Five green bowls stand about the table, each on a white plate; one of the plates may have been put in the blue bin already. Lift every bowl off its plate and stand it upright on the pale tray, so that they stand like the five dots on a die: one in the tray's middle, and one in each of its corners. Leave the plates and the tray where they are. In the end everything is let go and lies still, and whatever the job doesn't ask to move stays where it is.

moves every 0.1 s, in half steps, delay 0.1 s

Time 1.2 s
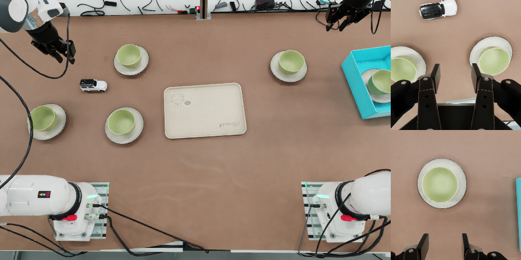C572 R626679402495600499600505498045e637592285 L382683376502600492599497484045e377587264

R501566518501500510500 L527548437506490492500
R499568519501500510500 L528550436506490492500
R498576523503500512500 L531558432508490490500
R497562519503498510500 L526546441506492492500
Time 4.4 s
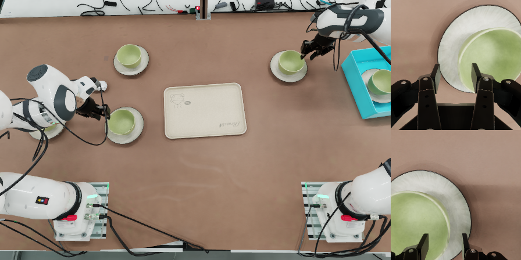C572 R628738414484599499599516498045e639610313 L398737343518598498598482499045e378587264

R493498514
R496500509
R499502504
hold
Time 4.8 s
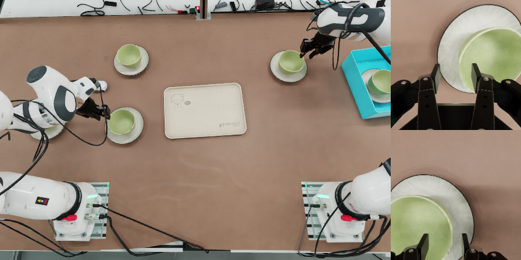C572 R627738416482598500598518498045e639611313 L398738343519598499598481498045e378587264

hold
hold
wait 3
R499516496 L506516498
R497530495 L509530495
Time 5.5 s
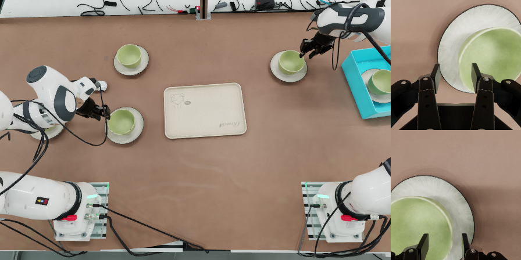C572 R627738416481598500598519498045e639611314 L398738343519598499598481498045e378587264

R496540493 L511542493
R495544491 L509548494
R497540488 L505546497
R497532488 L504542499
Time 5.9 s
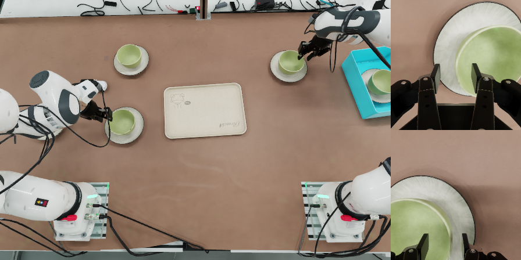C572 R627743416481598500598519498045e639613316 L399741341520598500598480498045e379587267

R497524488 L504536501
R497520488 L507532504
R497518488 L508530506
R498520486 L510528506
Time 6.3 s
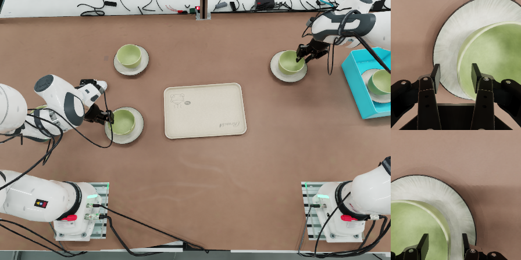C572 R626747416481598500598519498045e639615317 L400745340519598500598481498045e381588272

R498516486 L508524508
R499510488 L509518510
R499506488 L509514512
R499502490 L510510514
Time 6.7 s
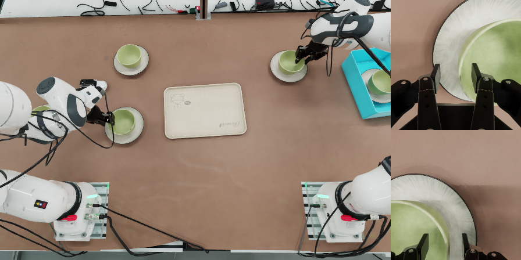C572 R626749416481598500598519497045e639616318 L400747340519598500598481498045e381589274

R499502490 L510510514
R499502490 L509510512
R499500490 L507510511
R499500490 L506508507
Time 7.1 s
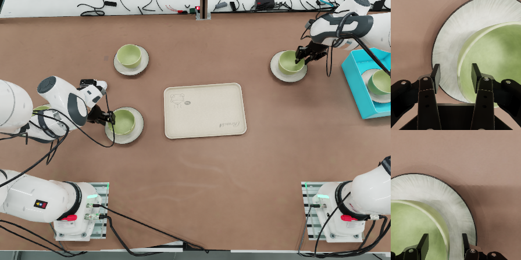C572 R626749416481598500598519498045e639616318 L400748341519598500598481498045e382589275

R500496492 L503506503
R498494494
R499492496
R499492498 L498496499
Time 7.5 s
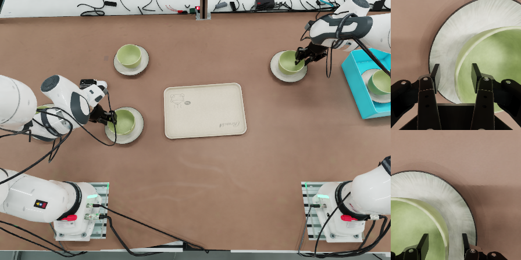C572 R626750415481598500598519498045e639615318 L401749341519598499598481498045e383590278

R499492498 L498496499
R499494496 L498496499
R499498496 L498496499
L498496499
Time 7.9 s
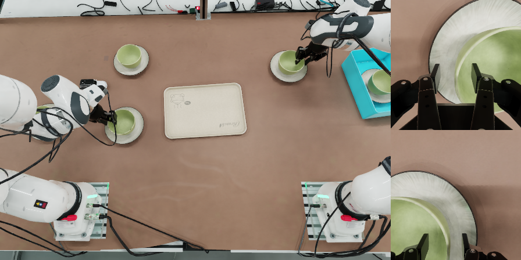C572 R626749415481598501598519498045e639615317 L401749341519598499598481498045e383590278

L498496499
L498496499
L499496498
L499496498
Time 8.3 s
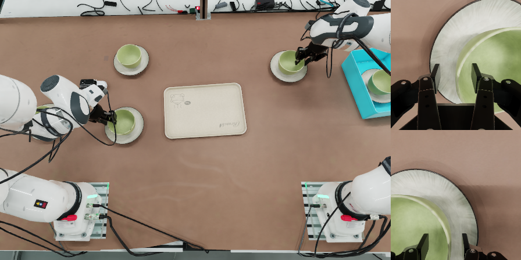C572 R626749414481598500598519498045e639615317 L401749341519598499598481498045e383590278

L499496498
L499496498
L499496498
L499496498
L499496498
L499496496
L499496496
L498498494
L498500494
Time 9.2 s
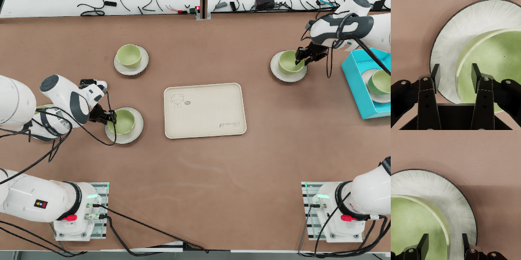C572 R626749414481598500598519498045e639615317 L401749342519598499598481498045e383589278

L499500496
hold
R501500502500500500460 L502500499500500500460
R501500502500500500460 L502500499500500500460
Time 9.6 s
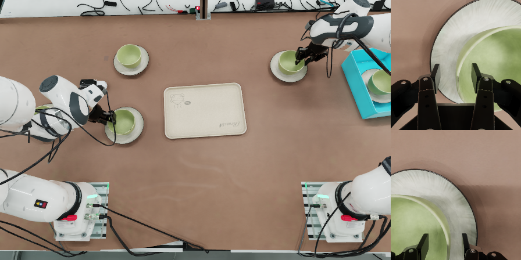C572 R626749414481598500598519498045e639615317 L401749341519598499598481498045e382589277

R501500502500500500460 L502500499500500500460
R501500502500500500471 L500500500500500500470
R501500502500500500487 L500500500500500500484
R501502502500498500494 L500500500500500500494
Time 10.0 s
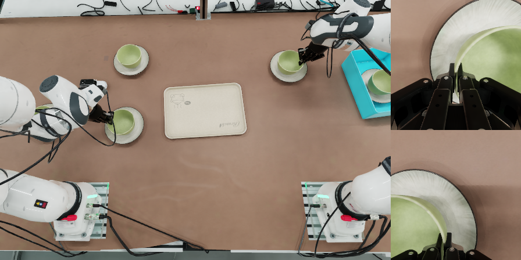C572 R626749414481598500598519498006e639615317 L401749341519598499598481498006e382589277

R501502502500498500494 L500500500500500500494
R501502502500498500494 L500500500500500500494
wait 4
R500488500 L500486500
R500474500 L500472500
R498444499 L502442499
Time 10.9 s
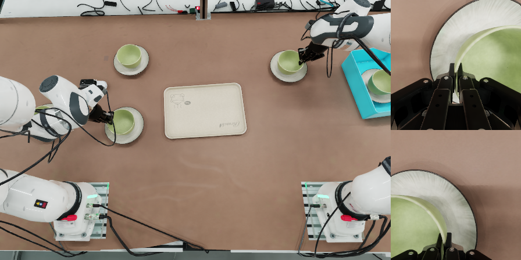C572 R626748415481598501598519498006e639614317 L401748341519598499598481498006e382589276

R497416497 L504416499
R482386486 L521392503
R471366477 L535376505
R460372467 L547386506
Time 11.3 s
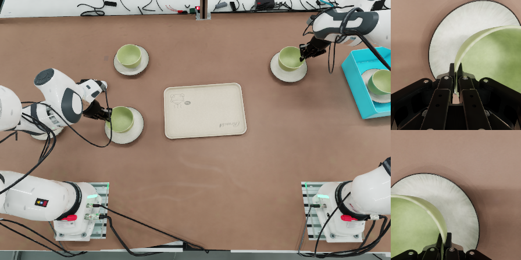C572 R625741416480598501598520500006e639612314 L402739342519598498598481496004e379587266

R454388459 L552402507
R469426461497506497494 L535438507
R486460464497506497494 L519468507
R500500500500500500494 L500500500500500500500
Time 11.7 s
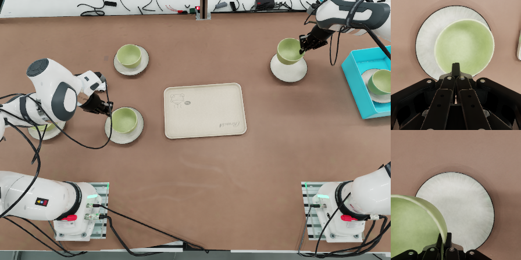C572 R618726414479598501598521501006e637606308 L409725342520598501598480496000e377587250

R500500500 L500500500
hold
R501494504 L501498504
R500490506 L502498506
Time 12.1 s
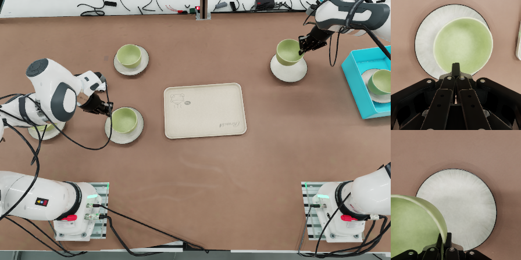C572 R617727413479598500598521501006e637605307 L409724341520598501598480496000e377587249

R500490506 L502498506
R482490496 L500500506500500500540
R467492486 L498502507500500500540
R445492471 L498504507500500500540
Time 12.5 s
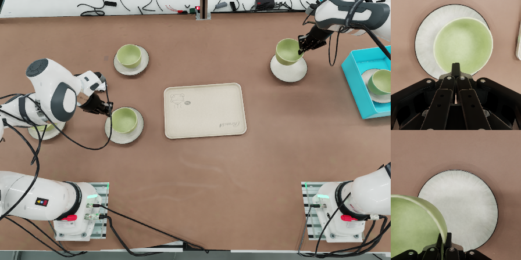C572 R616726413479598500598521501006e636605307 L409724341520598501598480496006e377587249

R429492459 L497508505500500500533
R434492456501506496494 L497508505500500500520
R430490448501506496494 L497512505500500500509
R429488443501508496494 L495514505
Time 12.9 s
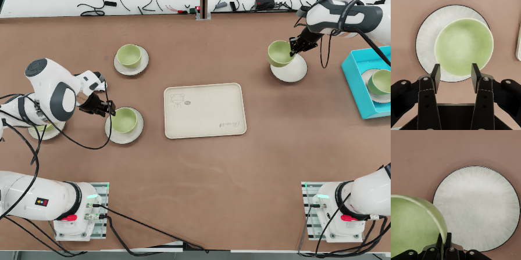C572 R605726410478598500597522503006e634605306 L408724341520598501598480497045e376587249

R426488439501508496494 L495516505
R423488438501506496494 L493518506
R423488438501506496494 L494522508
R425488437502506493494 L494524508
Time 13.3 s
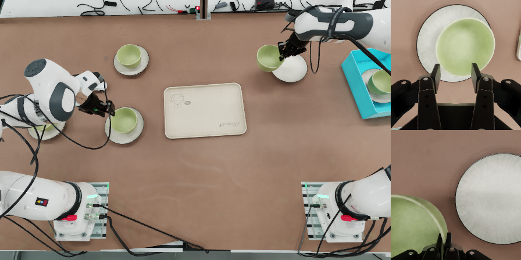C572 R592726404478597499597522502006e631603303 L408725341521598501598480497045e376587249

R426490439502506493494 L494526508
R428490439502506493494 L494528510
R428490441502506493494 L494530510499500502500
R431490442504506493494 L494530510
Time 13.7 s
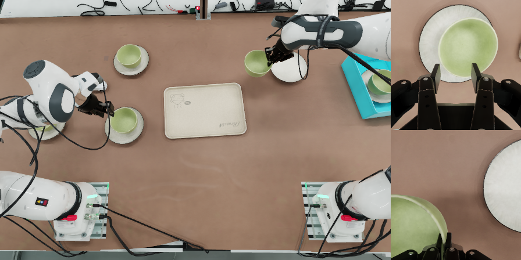C572 R578725397478597499597522501006e627601300 L407726341520598501598480497045e376587249

R431492444504506493494 L494532510
R433492443504506493494 L492532510
R433500443504506493494 L490534511
R434508445504506493494 L490534511
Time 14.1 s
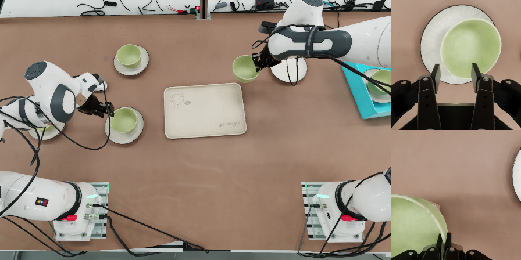C572 R565725390478598499598522500006e624600298 L406727341520598501598480497045e376587251

R434514447504506493494 L490534511496500501500
R449538456502504493494 L490536511
R460562465503504495494 L491536513
R471576477503504495494 L489536513
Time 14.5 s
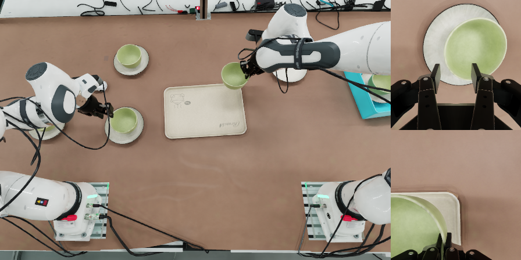C572 R553727383479598499598521500006e620601297 L404730341519598501598481497045e377587254

R487586489503506495494 L492536515
R497582497503504495494 L492534515
R502572499503504495494 L493534514
R504558501505504495494 L495532514
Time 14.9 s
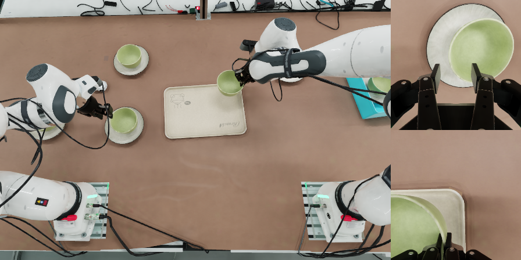C572 R550738380479598499598521499006e617604301 L403732342519598500598481497045e377587257

R504536501505504495494 L497526513
R502526501505502495494 L497526513
R504522501503502495494 L498524515
R502522501503504495494 L498524515
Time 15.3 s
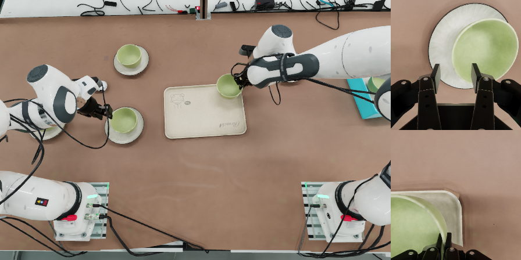C572 R550744380479598499598521499006e616607304 L402734342519598500598481497045e377587258

R503524503503504495494 L498526515
R503526503505504497494 L497526513
R503526503505502497494 L497526513
R503526503503502495494 L497526513
